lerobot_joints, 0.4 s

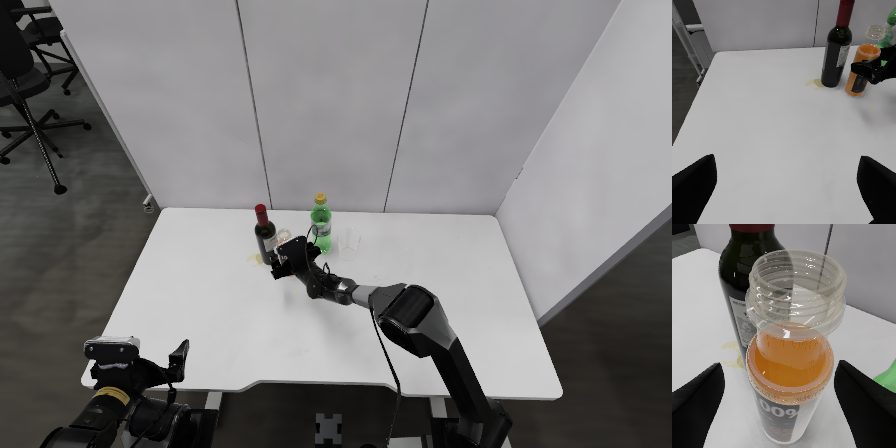R joints 49 134 -87 42 -18 -37, 435 131 111, 72 54 -42, 61 -80 1, 79. L joints -10 -1 -27 9 63 -7, 109 324 248, 85 2 -53, 0 -100 -4, 99. Camera -120 -18 898, 65 1 -76, 3 -100 1
{"right_j1.pos": 48.6, "right_j2.pos": 133.6, "right_j3.pos": -86.8, "right_j4.pos": 42.4, "right_j5.pos": -18.3, "right_j6.pos": -37.4, "right_grip.pos": 79, "left_j1.pos": -9.7, "left_j2.pos": -0.6, "left_j3.pos": -26.9, "left_j4.pos": 9.4, "left_j5.pos": 63.3, "left_j6.pos": -7.1, "left_grip.pos": 100}

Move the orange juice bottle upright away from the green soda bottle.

{"right_j1.pos": 47.9, "right_j2.pos": 135.3, "right_j3.pos": -89.3, "right_j4.pos": 43.1, "right_j5.pos": -16.3, "right_j6.pos": -38.3, "right_grip.pos": 70, "left_j1.pos": -9.7, "left_j2.pos": -0.6, "left_j3.pos": -26.9, "left_j4.pos": 9.4, "left_j5.pos": 63.3, "left_j6.pos": -7.1, "left_grip.pos": 100}
